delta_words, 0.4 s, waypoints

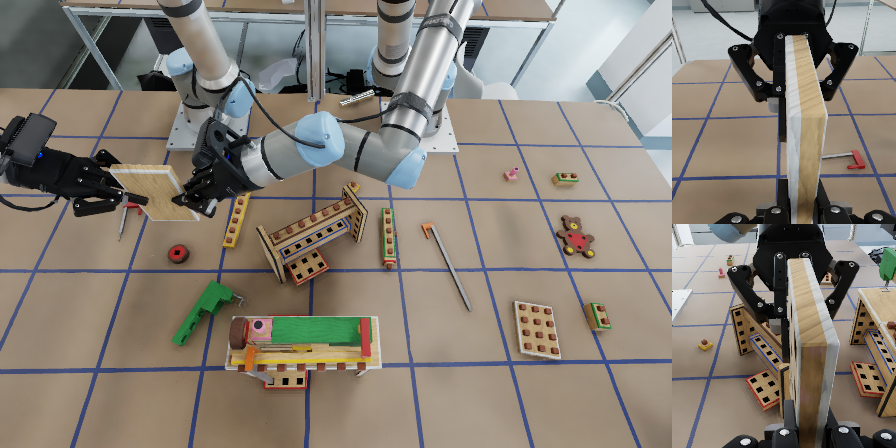R -340 496 338, 86 51 1, 2 0 -100, 17. L -268 496 339, -87 49 -2, -2 1 100, 17. Camera 809, 4 87 50, 100 -4 0

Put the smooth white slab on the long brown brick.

R right 0 tipaway 0 open 26 L down 1 tipaway 0 close 17
